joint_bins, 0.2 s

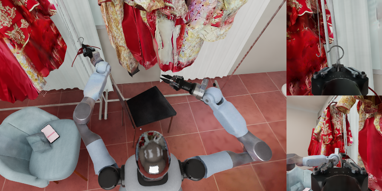R joints -135 -9 131 112 105 -16 -27, 471 -112 1132, 46 88 11, 88 -47 0, 22. L joints 132 65 -101 -44 -104 4 -51, 890 414 1074, 83 56 6, 56 -83 -8, 7. Camera -161 35 1872, 57 -3 -82, -8 -100 -2

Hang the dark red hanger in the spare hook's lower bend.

128 128 128 128 128 128 128 54 129 130 128 139 128 129 137 0
